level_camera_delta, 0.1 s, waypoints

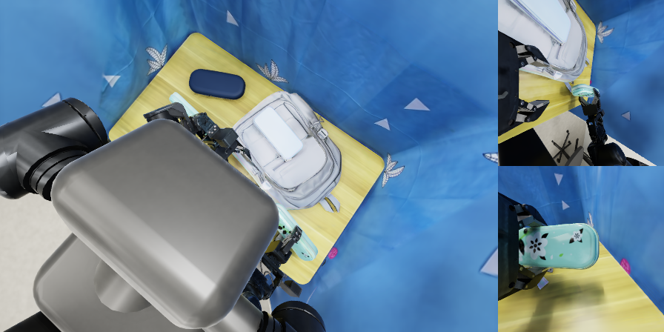R 151 796 -125, 59 49 64, -41 87 -29, 79. L -23 744 87, 60 52 -61, -63 -17 -76, 71. Camera 893, 0 99 13, 100 0 0

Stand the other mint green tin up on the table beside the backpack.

R496495516506491486481 L530491461493502499501
